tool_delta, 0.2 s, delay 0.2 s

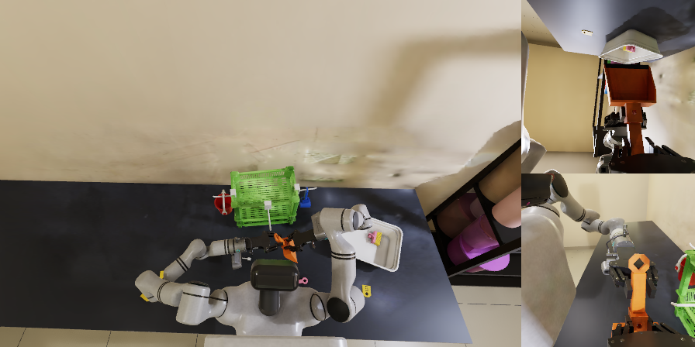R 101 1112 370, -83 55 -11, -9 8 99, 24. L 64 1073 373, 99 -2 12, -12 11 99, 29. Camera 1422, -1 84 54, 100 1 0

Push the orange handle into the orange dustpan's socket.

R494501499500498500477 L500499495500501500499
